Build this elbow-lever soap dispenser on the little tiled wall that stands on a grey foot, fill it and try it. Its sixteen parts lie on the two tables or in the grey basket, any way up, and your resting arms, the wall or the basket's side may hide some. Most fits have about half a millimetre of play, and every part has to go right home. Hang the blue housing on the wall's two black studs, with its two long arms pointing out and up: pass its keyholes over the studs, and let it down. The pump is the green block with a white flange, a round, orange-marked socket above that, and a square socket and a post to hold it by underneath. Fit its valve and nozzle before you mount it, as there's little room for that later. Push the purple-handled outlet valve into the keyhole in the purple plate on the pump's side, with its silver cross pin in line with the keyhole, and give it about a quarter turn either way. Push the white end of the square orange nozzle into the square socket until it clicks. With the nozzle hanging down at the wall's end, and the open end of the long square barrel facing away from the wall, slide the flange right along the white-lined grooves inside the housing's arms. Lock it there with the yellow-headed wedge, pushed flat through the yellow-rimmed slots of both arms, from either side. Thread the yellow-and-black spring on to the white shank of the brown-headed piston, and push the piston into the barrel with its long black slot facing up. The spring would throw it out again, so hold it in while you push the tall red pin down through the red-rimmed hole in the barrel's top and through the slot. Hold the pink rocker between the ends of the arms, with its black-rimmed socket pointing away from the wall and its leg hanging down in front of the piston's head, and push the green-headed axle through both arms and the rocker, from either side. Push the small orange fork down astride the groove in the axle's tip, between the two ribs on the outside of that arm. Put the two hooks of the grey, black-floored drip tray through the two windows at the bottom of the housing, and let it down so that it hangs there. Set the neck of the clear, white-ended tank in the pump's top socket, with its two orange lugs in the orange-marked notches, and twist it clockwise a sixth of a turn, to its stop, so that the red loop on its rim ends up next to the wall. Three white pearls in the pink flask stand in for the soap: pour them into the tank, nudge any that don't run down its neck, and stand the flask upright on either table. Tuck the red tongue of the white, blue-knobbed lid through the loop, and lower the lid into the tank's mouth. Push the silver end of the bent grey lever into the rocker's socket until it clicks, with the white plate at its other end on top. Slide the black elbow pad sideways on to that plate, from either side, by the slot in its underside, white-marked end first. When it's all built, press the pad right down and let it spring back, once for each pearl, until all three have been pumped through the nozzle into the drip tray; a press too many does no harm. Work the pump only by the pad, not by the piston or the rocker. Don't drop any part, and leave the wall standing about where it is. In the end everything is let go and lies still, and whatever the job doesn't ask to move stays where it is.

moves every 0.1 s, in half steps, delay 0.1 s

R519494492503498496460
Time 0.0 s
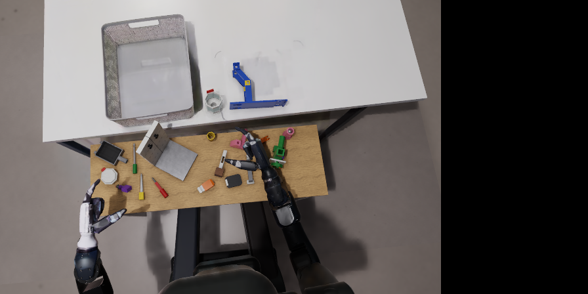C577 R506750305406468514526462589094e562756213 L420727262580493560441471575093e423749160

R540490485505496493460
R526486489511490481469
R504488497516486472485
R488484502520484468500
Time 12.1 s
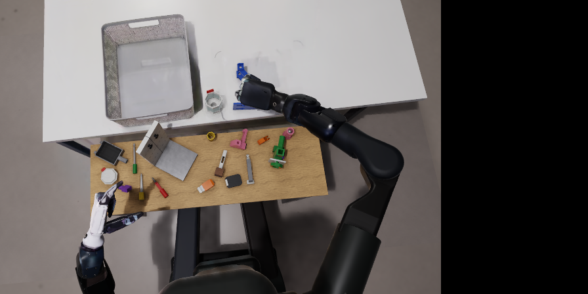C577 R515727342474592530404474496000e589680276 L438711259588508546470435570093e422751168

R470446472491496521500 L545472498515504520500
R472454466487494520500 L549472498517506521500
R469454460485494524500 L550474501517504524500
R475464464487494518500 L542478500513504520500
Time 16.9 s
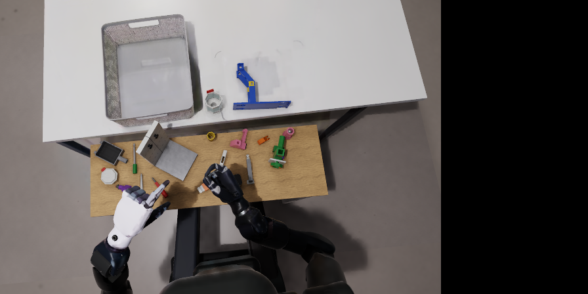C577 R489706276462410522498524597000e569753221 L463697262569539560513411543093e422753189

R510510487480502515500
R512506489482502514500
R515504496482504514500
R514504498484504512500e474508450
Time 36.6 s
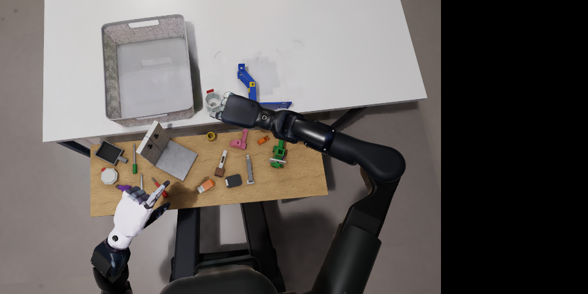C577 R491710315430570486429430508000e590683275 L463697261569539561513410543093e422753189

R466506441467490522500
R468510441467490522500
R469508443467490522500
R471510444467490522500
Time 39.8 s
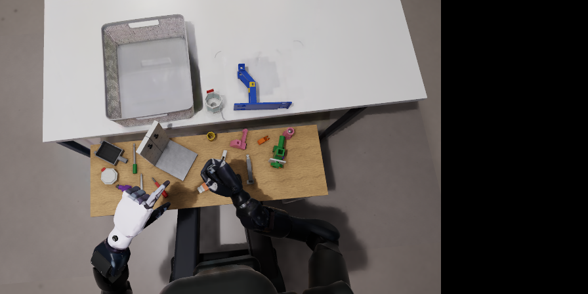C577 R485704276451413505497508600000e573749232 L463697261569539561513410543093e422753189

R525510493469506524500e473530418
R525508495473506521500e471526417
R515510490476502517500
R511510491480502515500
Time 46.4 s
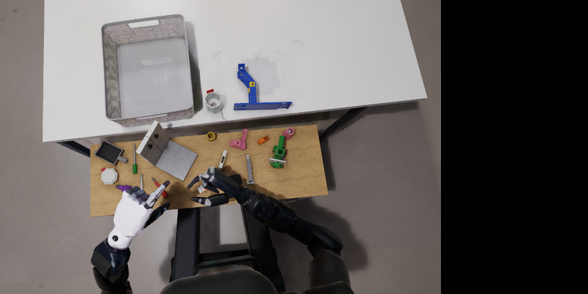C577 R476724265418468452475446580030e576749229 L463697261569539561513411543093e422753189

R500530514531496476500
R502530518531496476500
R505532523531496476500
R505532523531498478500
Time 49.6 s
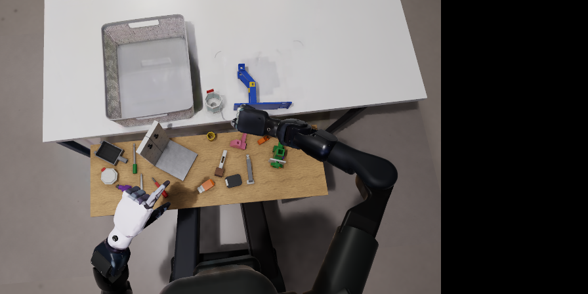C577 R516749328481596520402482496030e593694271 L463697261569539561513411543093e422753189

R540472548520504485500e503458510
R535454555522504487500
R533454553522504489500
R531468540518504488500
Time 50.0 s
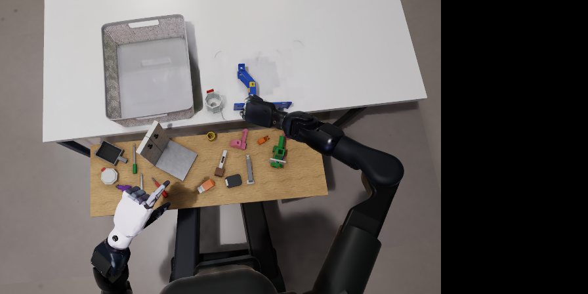C577 R524744337493594533400494496030e593689273 L463697261569539561513411543093e422753189

R528478532513504490500
R523480527511502493500
R517482524509502495500
R514486518506502497500
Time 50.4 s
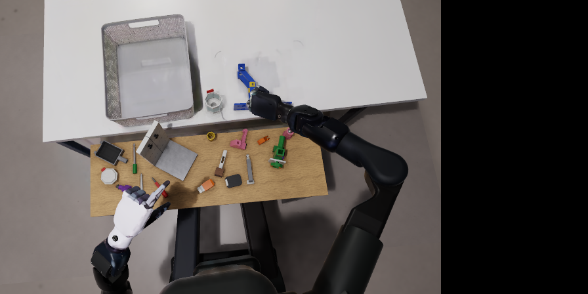C577 R529741342500592540400501498030e594686273 L463697261569539561513411543093e422753189

R504496513
R501506508e491494507
R497514506e487496508
R489506509
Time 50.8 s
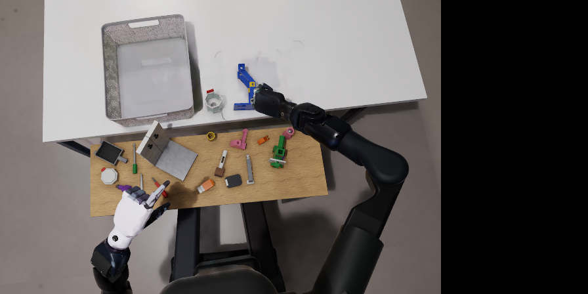C577 R532743344503591540400504499030e593685273 L463697261569539561513411543093e422753189

R485502510
R487506504
R490504501
R492502499
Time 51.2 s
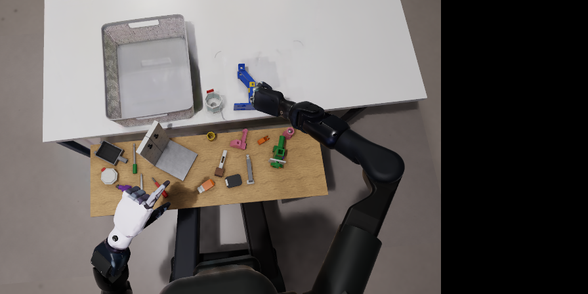C577 R531743346502591541400503499030e592685274 L463697261569539561513411543093e422753189

R492502497
R494502497
R492500499
R494502497
R496502497
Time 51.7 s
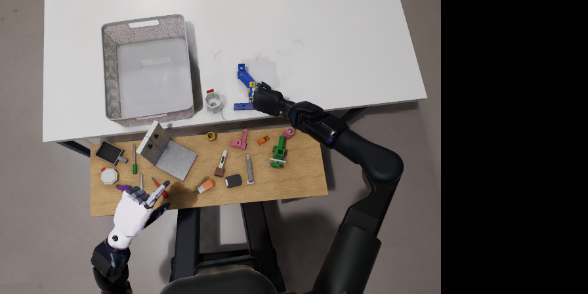C577 R530743346501591542400502498030e591685274 L463697261569539561513411543093e422753189

hold
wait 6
R501512506
R499522510
R499526508
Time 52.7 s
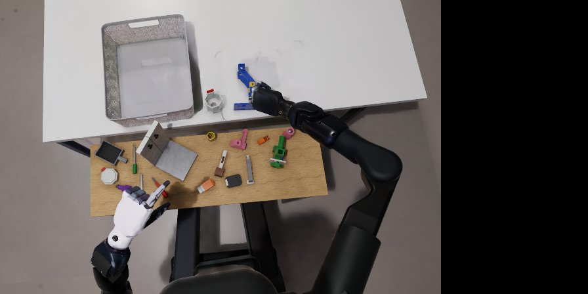C577 R530745347500591542400501499030e590687275 L463697261569539561513411543093e422753189

R497524504
R497518504
R499516506
R499516506
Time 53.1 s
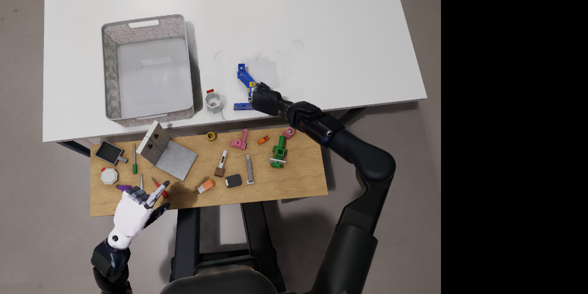C577 R530748348500591541400501499030e588689275 L463697261569539561513411543093e422753189

R499518504501498496500
R499518504
R500514502
R500514498
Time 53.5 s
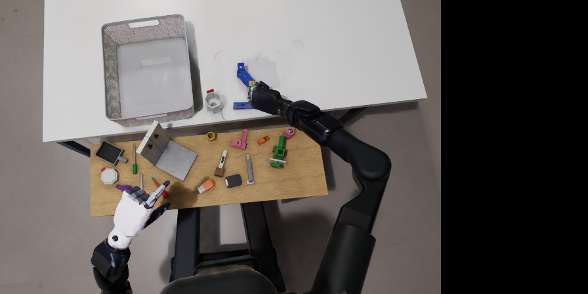C577 R529749349500590543400501498030e587690276 L463697261569539561513411543093e422753189

R501514494
R503514494
R503514494
R503514494
R503512494
R503512494
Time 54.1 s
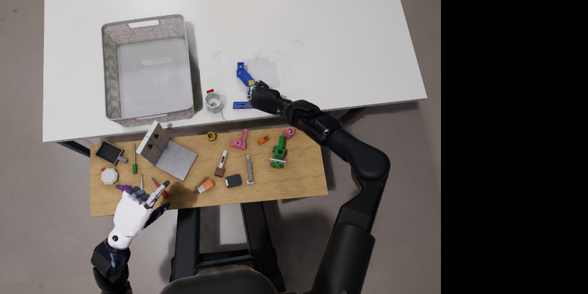C577 R529749350500590543400501498030e587690276 L463697261569539561513411543093e421753189

R503512494
R503512494
R503512494
R503512494
R503512494
R503510494
R503510494
R503512494498500498467 L482496498
R505512495498500498467 L462494497500502498500
R499480492496502501494 L486500502
R491442493495502505500 L520508505
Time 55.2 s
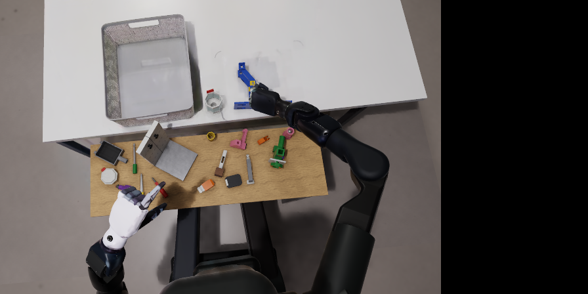C577 R529751348501591541400502498000e587690276 L460696261570538560513410542093e419752188

R474428486492498515500 L526504500
R465420491495500524500 L512500498
R465432491497500522500
R480456495498500512500
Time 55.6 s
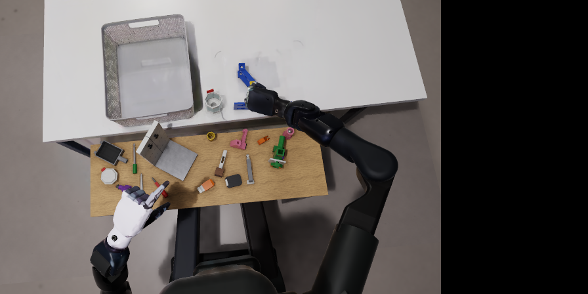C577 R523741343491594533400491498000e589687275 L463697261570538560513410542093e421753189

R484464498498500512500
R482460498498500514500
R482460496498500514500e502476502
R484464498501500510500e502476502
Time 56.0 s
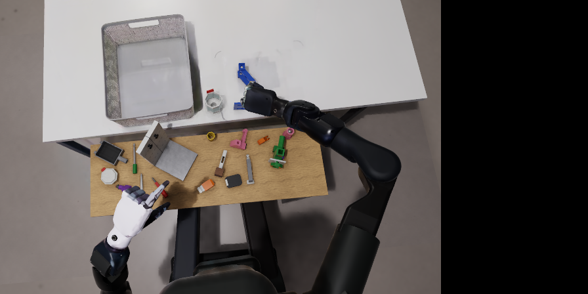C577 R520739340485595528401485498000e590685275 L463697261570538560513410542093e421753189

R485456506505500511500
R485458506503500510500
R490468503501500508500
R488468502501500510500
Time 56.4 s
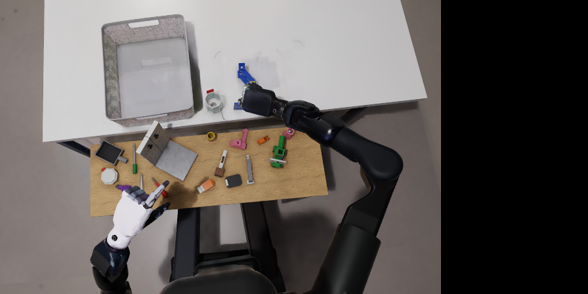C577 R518736339481594527402481498000e590683275 L463697261570538560513410542093e421753189

R488468500501500510500
R492472503503500508500
R495478505
R497480508e500484502
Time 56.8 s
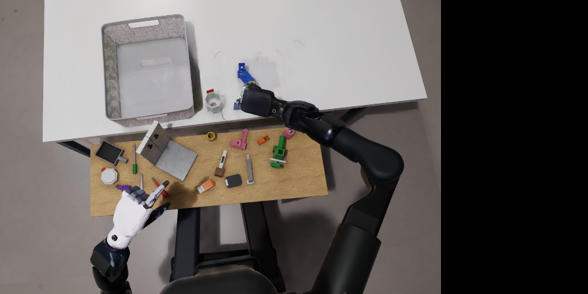C577 R516735339478594526402478497000e590683275 L463697261570538560513410542093e421753189

R497480508e498484502
R495472509506502503500
R492468511505502505500
R501486506
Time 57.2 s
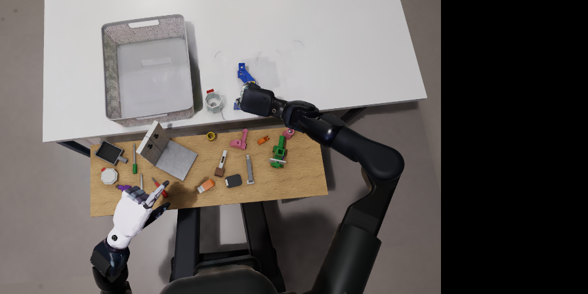C577 R515732339477593527403477497000e590682275 L463697261570538560513410542093e421753189

R504496503
hold
hold
hold
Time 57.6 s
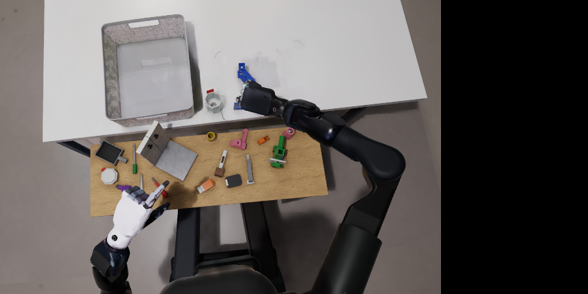C577 R516732339477593528403477498000e590681275 L463697261570538560513410542093e421753189

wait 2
R484480488495498509500
R465458473489496521500
R464454471489494521500
R464460465487494520500
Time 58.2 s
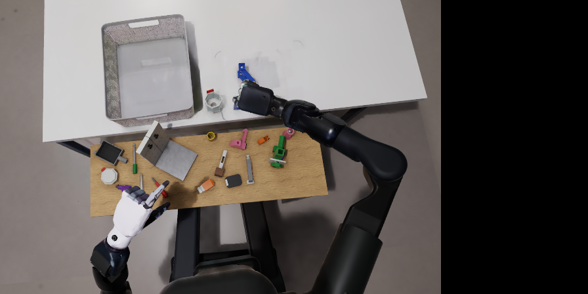C577 R512727336468592523405467499000e591681275 L463697261570538560513410542093e421753189

R463460461485494522500
R468468465487494518500
R469476460483492520500
R462476452479492523500
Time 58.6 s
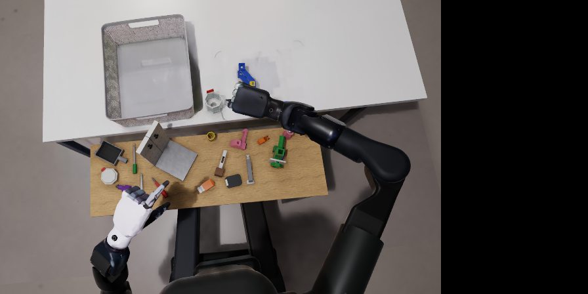C577 R503717329452587511413451500000e591680275 L463697261570538560513410542093e421753189

R473486462486494516500
R471494458484492516500
R463488449475492523500
R475496464484494514500
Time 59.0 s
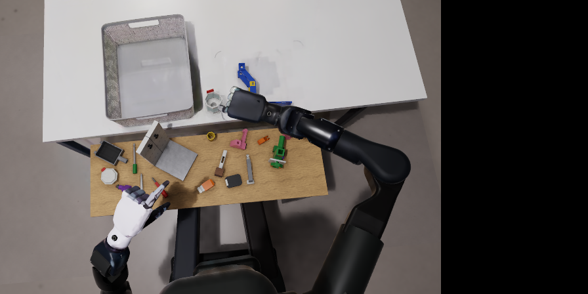C577 R498713322441581500419441503000e592681274 L463697261570538560513410543093e421753189

R473502460482492514500
R467496449475492521500e494514501
R462498440470490524500e492522501
R462498440470490524500
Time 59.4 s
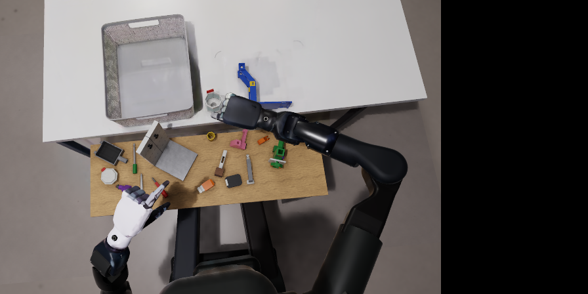C577 R491711312430569483429430510000e591685274 L463697261570539560513410543093e421753189

R465500445470490524500
R465508443469490522500
R469508443467492522500
R471508444467492522500
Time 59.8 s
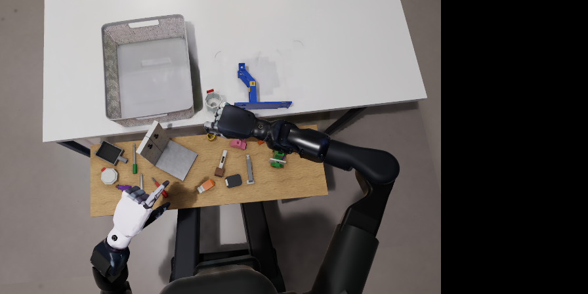C577 R485709303421551467441423523000e590691274 L463697261570539560513410543093e421753189

R475508448467492522500
R476510452465492521500
R476510452465494521500
R478510453465494521500
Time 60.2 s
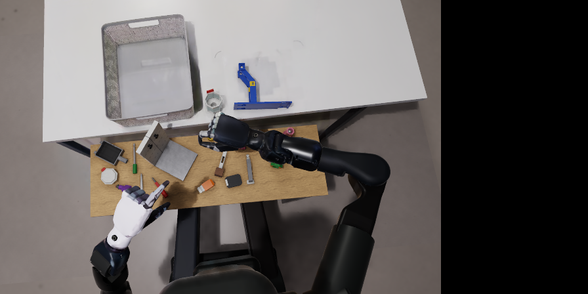C577 R481709296416533456450421537000e588697273 L463697261570539560513410543093e421753189

R480508455465494523500
R483506459465496523500
R485506460465496521500
R487504462467494522500
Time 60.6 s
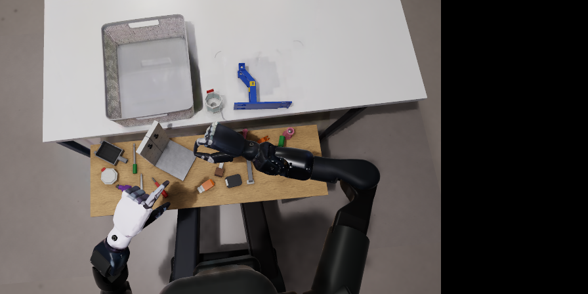C577 R478709289414509450461425554000e586706271 L463697261570539560513410543093e421753189

R489500464467496524500
R490500466465498523500e488564468
R492500467465496523500e487566464
R494508467463496521500
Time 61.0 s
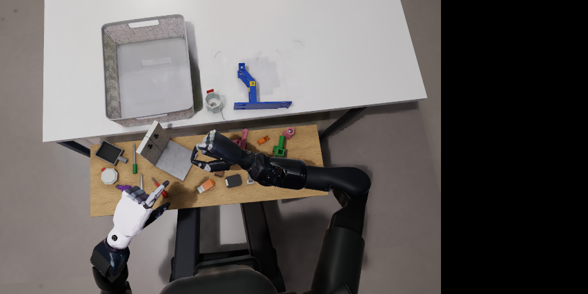C577 R477706284415484450472433569000e584715267 L463697261570539560513410543093e421753189

R496508469463496521500
R500500474465498523500
R501498476465500523500
R503498478465500523500e485562449
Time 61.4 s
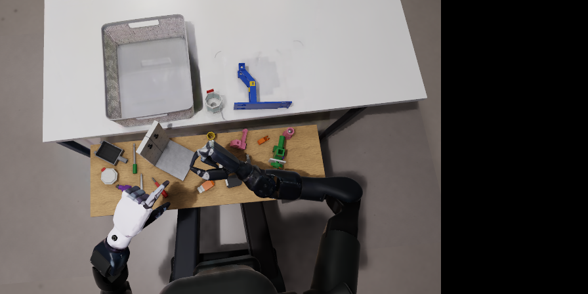C577 R477706280420460456480448583000e582724261 L463697261570539560513410543093e421753189

R505498480466500526500e483566443
R503508476463500523500
R505508478463500523500
R510500483465502523500
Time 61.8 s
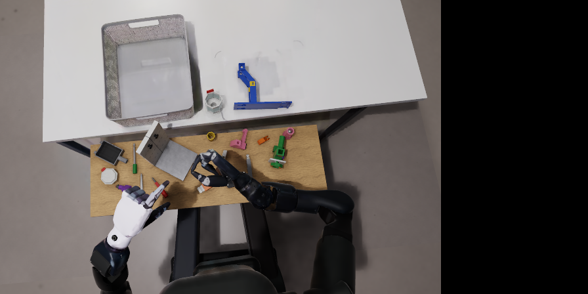C577 R478705277428437470488468594000e579735252 L463697261570539560513410543093e421753189

R514498488465502523500e481556433
R514500488466502526500e478558424
R512512484462502525500
R512512484462502525500
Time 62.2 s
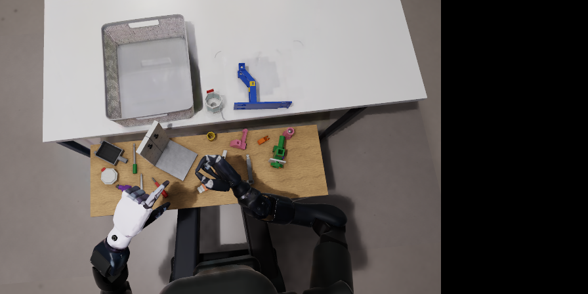C577 R481704276438423485493486599000e576742243 L463697261570539560513410543093e421753189

R519504491466504526500
R521504495466506526500e473542420
R523506495467506524500e468544409
R520514487462504525500
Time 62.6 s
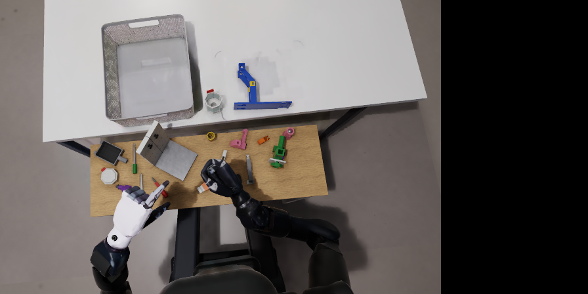C577 R486704276453412507498510600000e572749231 L463697261570539560513410543093e421753189

R520516489465504523500
R523512497471506520500
R520508499478506517500e473520432
R518506498482506514500e469518431
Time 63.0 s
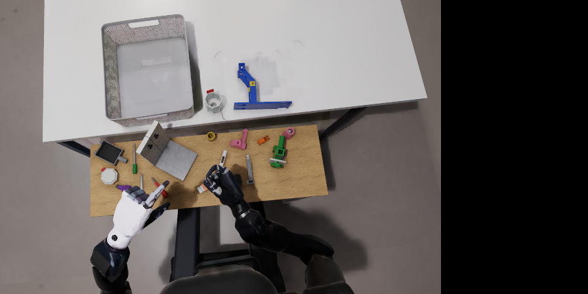C577 R490705276465410525498528596000e568753219 L463697261570539560513410543093e421753189

R509512491482502514500
R509512493482502514500
R514508498484504514500
R514504498488506511500e476506454
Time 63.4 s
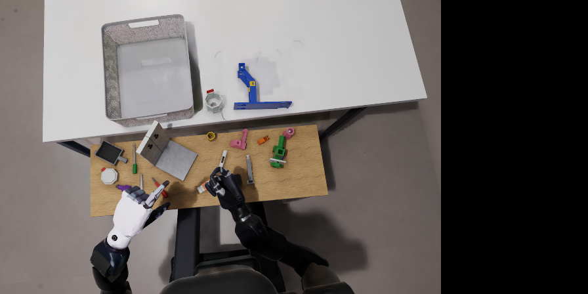C577 R491707274472411535496538592000e565755211 L463697261570539560513410543093e421753189

R508504499493504505500e481506463
R499504496
hold
hold
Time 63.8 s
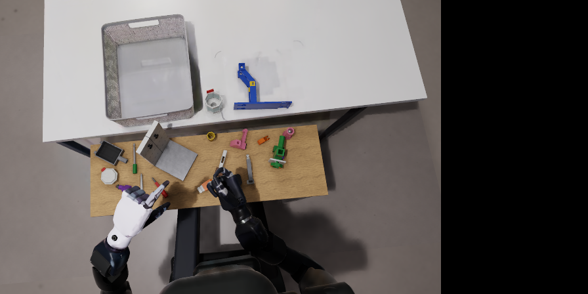C577 R493707275475411538497540591000e563756207 L463697261570539560513410543093e421753189

hold
hold
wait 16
R513516492504500497536
R524528483509498493536
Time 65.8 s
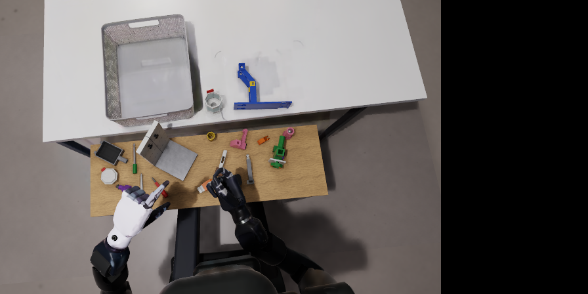C577 R493707274476410537495539592011e564756206 L463697261570539560513410543093e421753189

R526532489505500493520
R503520492512500484505e513498482
R483506492525498477500e501500496
R475502491525496479500
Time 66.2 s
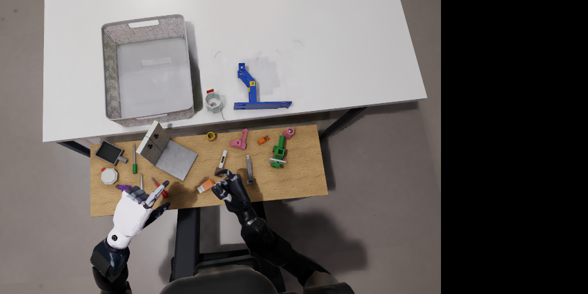C577 R494710271466410526498528596029e568755204 L463697261570539560513410543093e421753189

R476502495521496481500
R482498496520498485500
R490498499513498490500
R492500499511498491500
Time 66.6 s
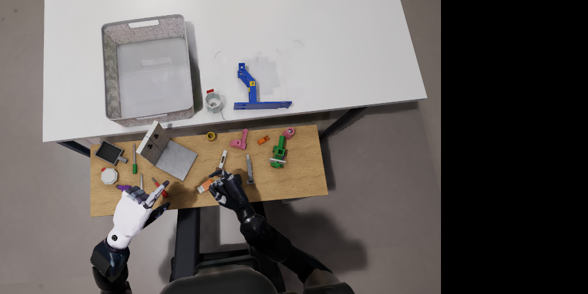C577 R491711270457411516499518598029e568755206 L463697261570539560513410543093e421753189

R490500497515498490500e497500504
R486502496518498488500e495500505
R486502498516498488500
R490500499509498493500
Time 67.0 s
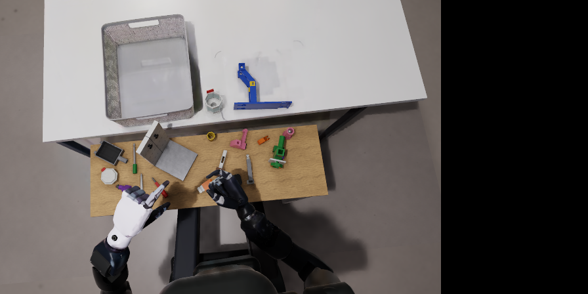C577 R488711269450413505498507600029e568755207 L463697261570539560513410543093e421753189

R498498502
hold
hold
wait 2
R489502494513498490500
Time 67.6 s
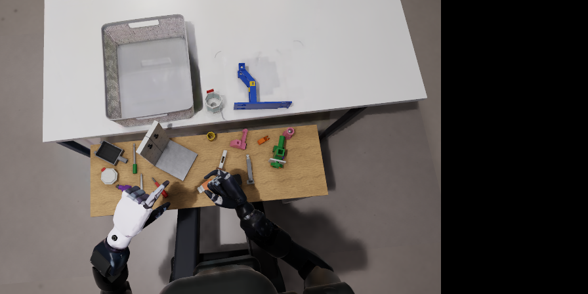C577 R488711269449414504498506600030e569755209 L463697261570539560513410543093e421753189

R479506491525496479500
R477508493531496476500
R478510495531496476500
R478514495531494478500
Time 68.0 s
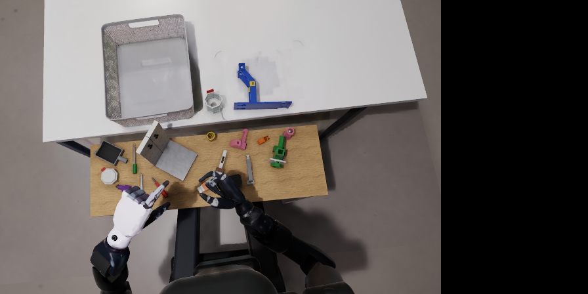C577 R484713267438422489495489599030e570754213 L463697261570539560513410543093e421753189

R480514495531494478500
R484518498531496476500e508492531
R486518498533496476500e508492529
R486522500531496478500
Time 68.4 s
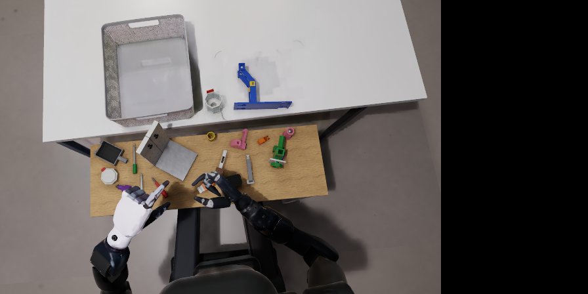C577 R479717265426441468487466593030e573752221 L463697261570539560513410543093e421753189

R488522500531494478500
R490524503531494476500
R493526507531496476500
R495528509531496476500
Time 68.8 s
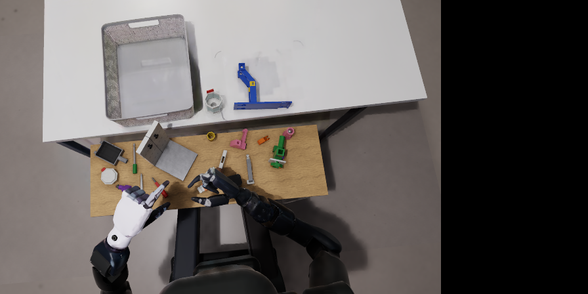C577 R477723265419462455477450584030e575750227 L463697261570539560513410543093e421753189

R497528510531496476500
R500528514533496476500
R502530516533496478500
R503532521531496476500
